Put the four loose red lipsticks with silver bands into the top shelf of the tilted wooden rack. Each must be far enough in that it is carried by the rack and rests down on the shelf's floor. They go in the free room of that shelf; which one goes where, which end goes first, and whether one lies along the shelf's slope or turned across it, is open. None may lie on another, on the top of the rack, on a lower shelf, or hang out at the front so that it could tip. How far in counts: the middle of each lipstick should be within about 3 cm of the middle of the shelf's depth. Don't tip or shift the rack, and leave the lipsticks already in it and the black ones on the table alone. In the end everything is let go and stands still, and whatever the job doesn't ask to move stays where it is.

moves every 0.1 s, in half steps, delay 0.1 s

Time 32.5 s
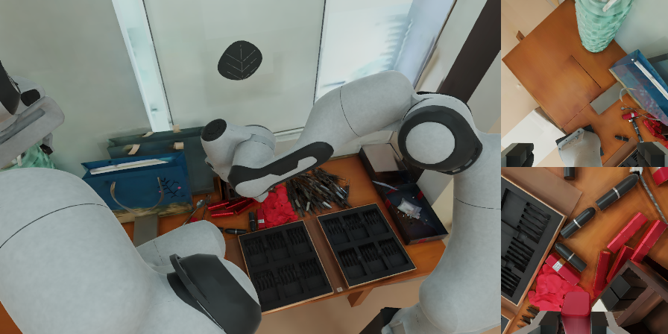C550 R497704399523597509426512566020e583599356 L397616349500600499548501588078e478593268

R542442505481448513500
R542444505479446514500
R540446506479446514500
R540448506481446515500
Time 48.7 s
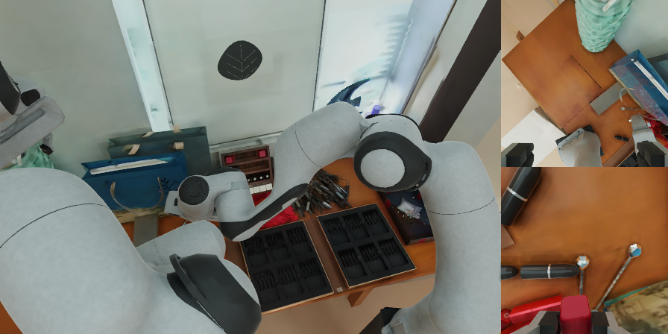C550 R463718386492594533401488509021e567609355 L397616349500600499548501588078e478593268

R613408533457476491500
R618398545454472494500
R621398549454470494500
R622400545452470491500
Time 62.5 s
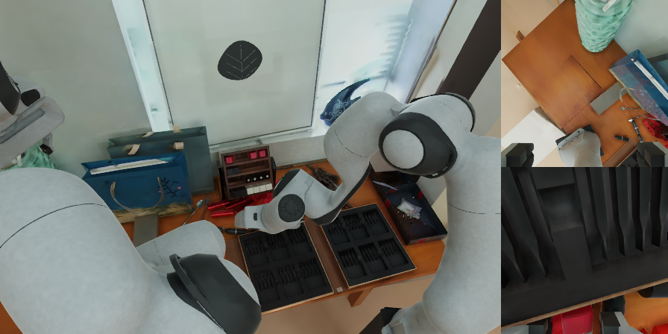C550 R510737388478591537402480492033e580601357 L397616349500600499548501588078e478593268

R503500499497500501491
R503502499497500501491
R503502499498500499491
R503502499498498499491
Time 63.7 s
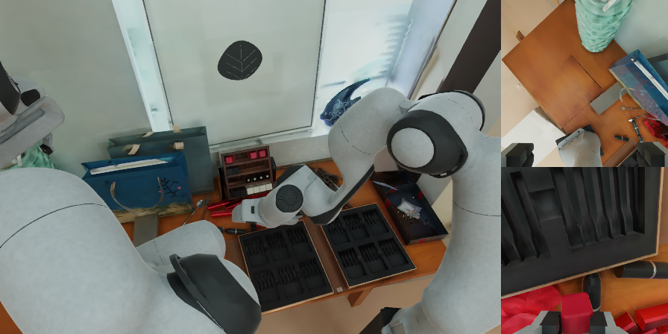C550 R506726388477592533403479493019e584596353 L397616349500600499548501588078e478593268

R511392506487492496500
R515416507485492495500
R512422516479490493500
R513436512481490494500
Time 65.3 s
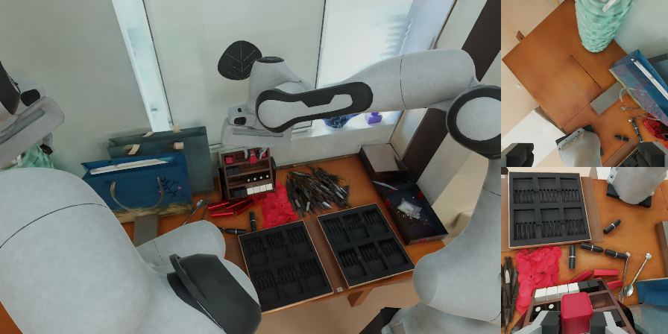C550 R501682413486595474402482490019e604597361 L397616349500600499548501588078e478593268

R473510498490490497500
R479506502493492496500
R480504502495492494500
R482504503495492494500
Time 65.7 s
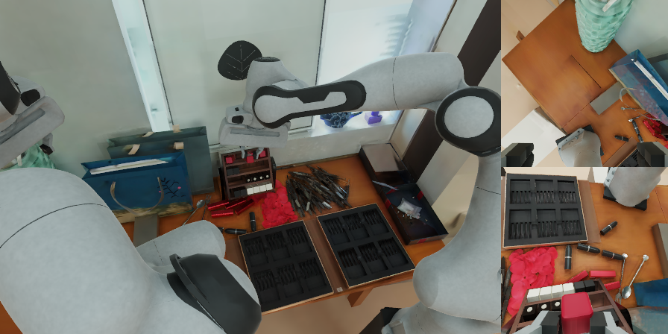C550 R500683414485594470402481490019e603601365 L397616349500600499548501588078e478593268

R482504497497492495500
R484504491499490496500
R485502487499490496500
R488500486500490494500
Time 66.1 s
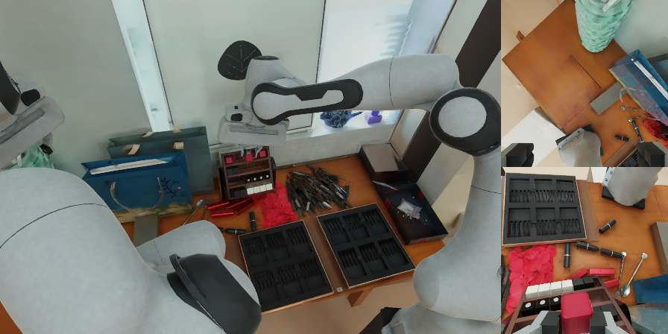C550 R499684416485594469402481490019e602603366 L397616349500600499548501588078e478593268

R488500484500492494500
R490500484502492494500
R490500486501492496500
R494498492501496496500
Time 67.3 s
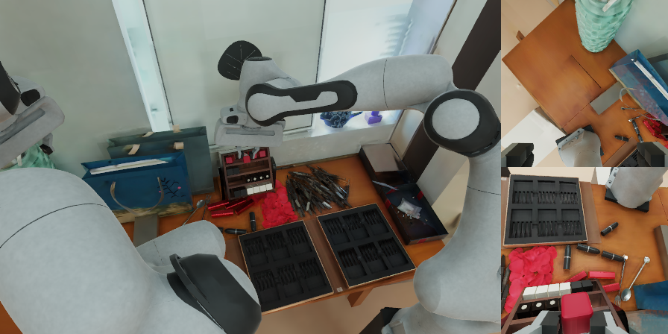C550 R497684415488594469402484487019e599603366 L397616349500600499548501588078e478593268

R503500497
R503502497
R501502496
R501502496
R501502496
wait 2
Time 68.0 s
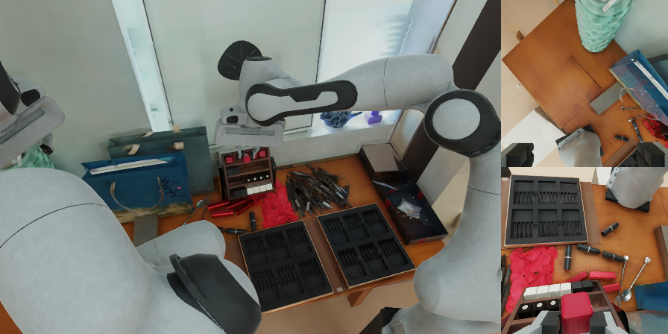C550 R497684414489594469402484487019e599603366 L397616349500600499548501588078e478593268

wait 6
R497504503499498502500
R498508508
R498510514497496503500
R497514516497496503500
R494516519
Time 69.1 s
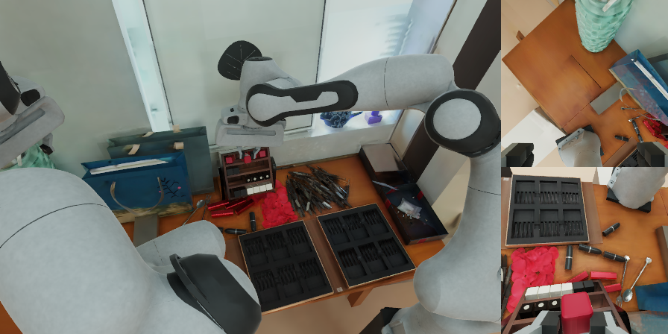C550 R498684415489594469402484486019e599603366 L397616349500600499548501588078e478593268

R491520522
R488520524
R483522526
R481520528
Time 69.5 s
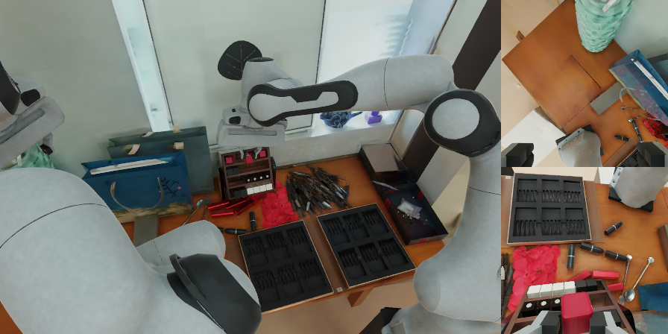C550 R499686416489594468402484486019e600604367 L397616349500600499548501588078e478593268

R480522529
R480522529
R480524531
R480524531
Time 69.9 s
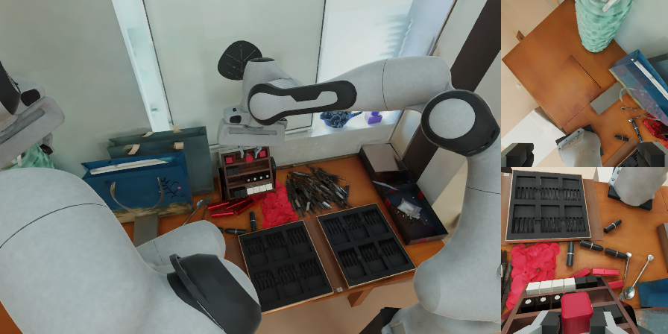C550 R499687418488594468402483486019e599605368 L397616349500600499548501588078e478593268

R482526532
R482526532
R483524528
R483524528
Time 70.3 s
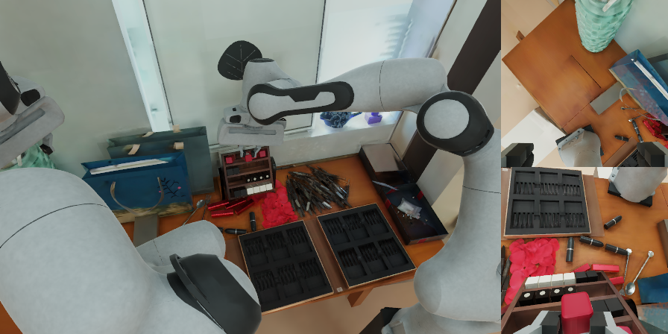C550 R498689420487594468403482487019e599607369 L397616349500600499548501588078e478593268

R485524529
R487526529
R488526530
R488526530
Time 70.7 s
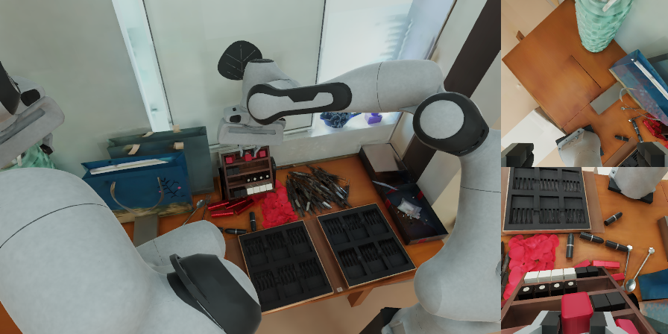C550 R498690423487594468403482487019e598609370 L397616349500600499548501588078e478593268

R488526530
R487526527
R486522523
R486518519
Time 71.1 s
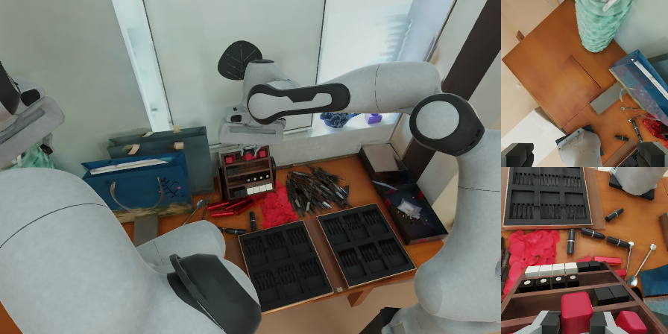C550 R498692425487594468403482487019e597610371 L397616349500600499548501588078e478593268

R487516515
R487514515
R489514513
R489512513
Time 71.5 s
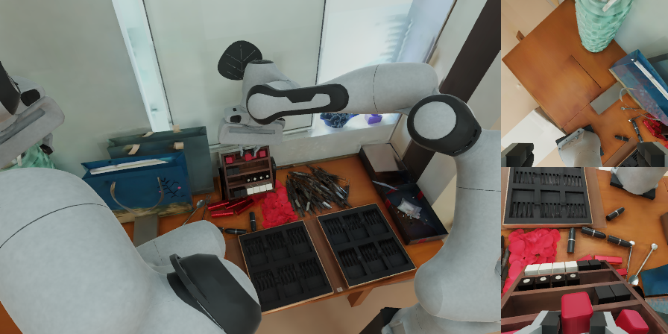C550 R498693425488594468403482486019e597612372 L397616349500600499548501588078e478593268

R491506514
R494500511
R500496508
R501494504
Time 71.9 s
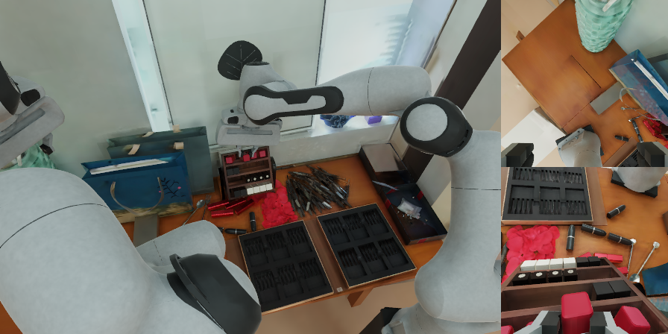C550 R496695426488594467403483485019e595614373 L397616349500600499548501588078e478593268

R502494501
R501496498
R501498496
R501498496
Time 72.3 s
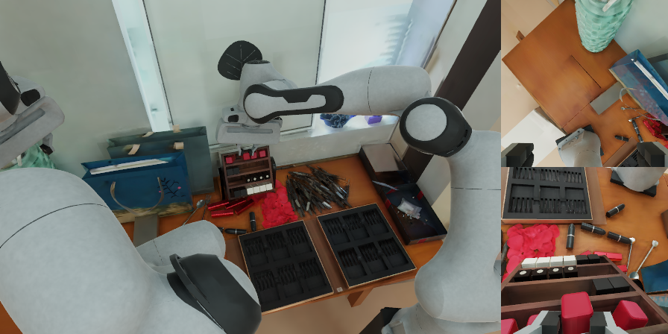C550 R496694427488594467403483485019e595614373 L397616349500600499548501588078e478593268

R501498496
R503498497
R503498497
R503498497
R503498497
R503498497
R503498497
R503498497
R503498497
R503500497
R503500497
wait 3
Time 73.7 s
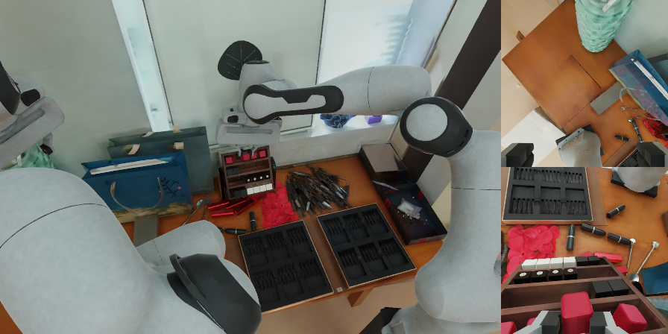C550 R496694426489594467403483485019e595614373 L397616349500600499548501588078e478593268

hold
R501500503500500500514
R499500502500500500511
R498500499500500500507
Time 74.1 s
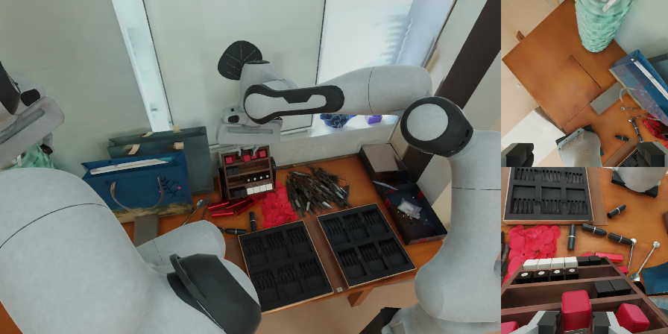C550 R497694427489594467403483485032e595614373 L397616349500600499548501588078e478593268

hold
hold
hold
hold
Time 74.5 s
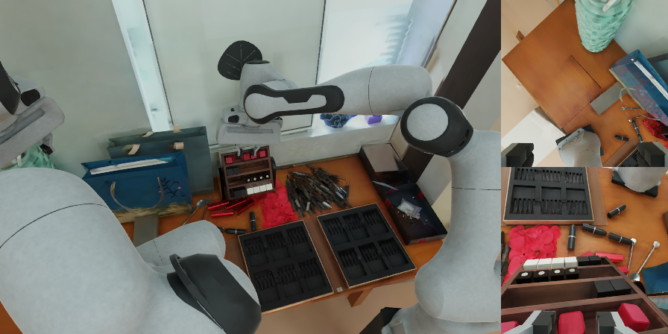C550 R497694427489594467403483485029e595613373 L397616349500600499548501588078e478593268

R505474472
R513448445
R521424421
R529408408
R528432431
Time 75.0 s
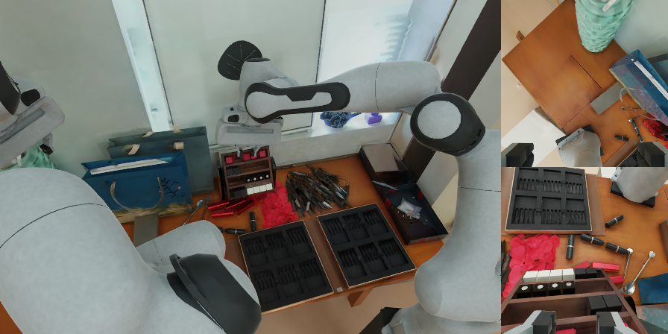C550 R497686418489594467403482483029e598608369 L397616349500600499548501588078e478593268

R524462457503506499500
R517490480500506500500
R507504492497508501500
R499508497496508505500
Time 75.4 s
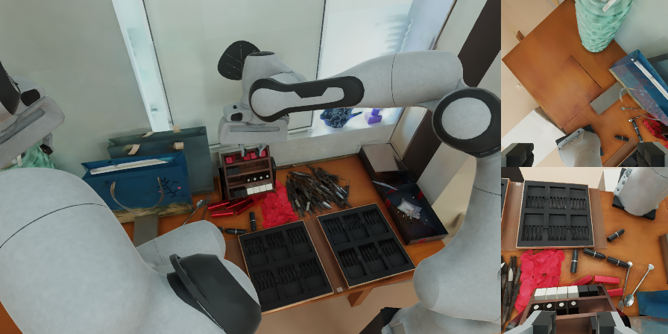C550 R501680413491594468403485482029e601600364 L397616349500600499548501588078e478593268

R494504500498508506500
R494502500498506506500
R496500501
R496498499
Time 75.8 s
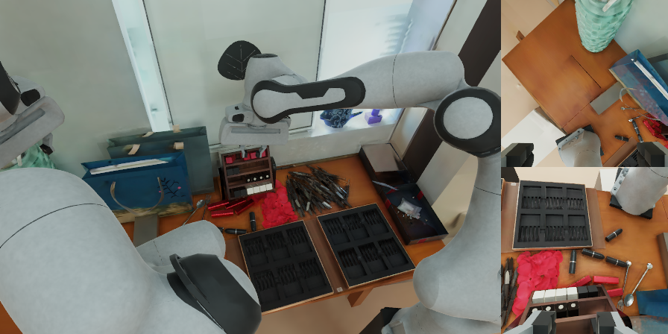C550 R501681413489594468403483484029e602600364 L397616349500600499548501588078e478593268

R498498499
hold
hold
hold
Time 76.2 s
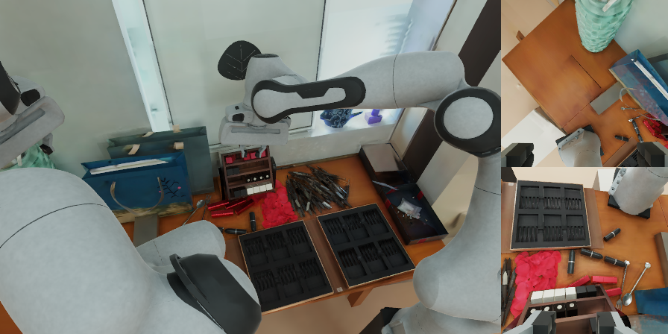C550 R501681413488594468403482485029e602600364 L397616349500600499548501588078e478593268

hold
hold
hold
hold
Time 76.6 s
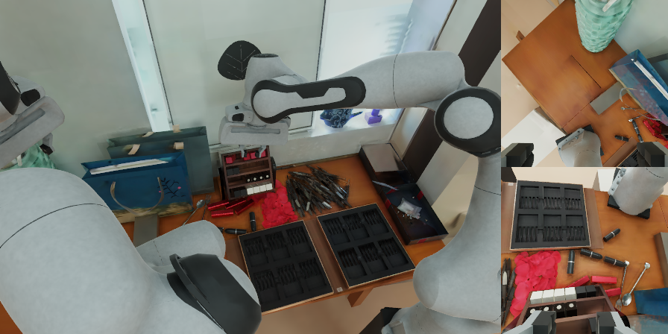C550 R500681413488594468403482485029e602600364 L397616349500600499548501588078e478593268

hold
hold
hold
hold
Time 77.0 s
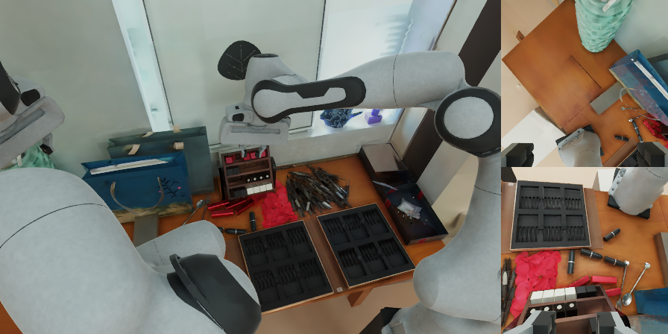C550 R501681413488594467403482485029e602600364 L397616349500600499548501588078e478593268

hold
hold
hold
hold
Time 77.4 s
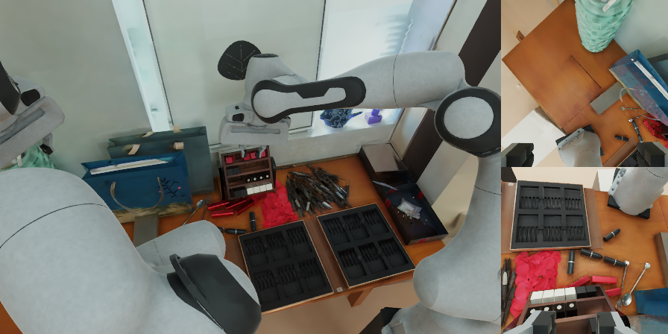C550 R501681413488594467403482485029e602600364 L397616349500600499548501588078e478593268

done
